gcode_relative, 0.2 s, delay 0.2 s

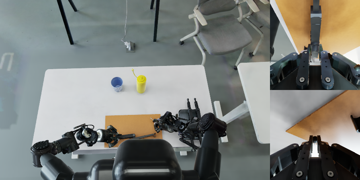R 360 -126 32, 39 50 -77, -78 63 1, 12. L 258 104 37, 8 -66 -74, 99 13 0, 20. Camera 34 -2 1272, 41 1 -91, 0 -100 -1

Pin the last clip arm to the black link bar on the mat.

T1 G91 G1 X-10.7 Y14.8 Z19.7 A7.1 B14.5 C-14.8 S0.0
T2 G91 G1 X0.2 Y-0.1 Z-2.8 A0.0 B0.0 C0.0 S7.6
